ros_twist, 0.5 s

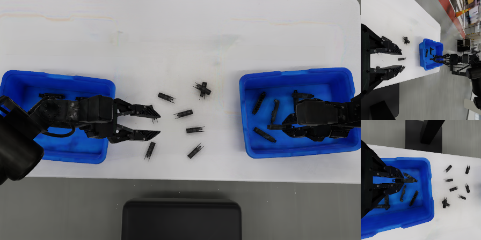R 397 -283 93, 0 34 -94, 100 0 0, 14. L 387 72 170, 1 -79 -61, -100 -1 0, 32. Camera 300 8 851, 14 0 -99, 2 -100 0

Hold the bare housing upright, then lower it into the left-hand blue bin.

right_twist: {linear: {x: -0.005, y: 0.099, z: 0.047}, angular: {x: -0.01, y: 0.01, z: -0.01}}
right_gripper: {position: 0.000}
left_twist: {linear: {x: 0.001, y: -0.046, z: -0.010}, angular: {x: 0.00, y: 0.00, z: 0.00}}
left_gripper: {position: 0.032}
